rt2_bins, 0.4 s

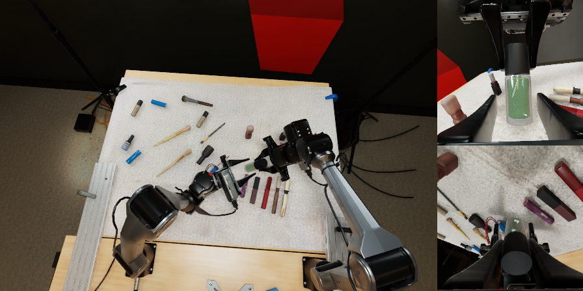R 314 -81 131, -5 53 -84, -85 -46 -24, 29. L 311 -49 87, 46 -89 0, -86 -45 -24, 48. Camera 80 47 904, 35 2 -94, 8 -100 1

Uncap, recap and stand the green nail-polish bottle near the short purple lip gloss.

0 131 128 126 119 127 127 207 125 136 128 132 130 131 133
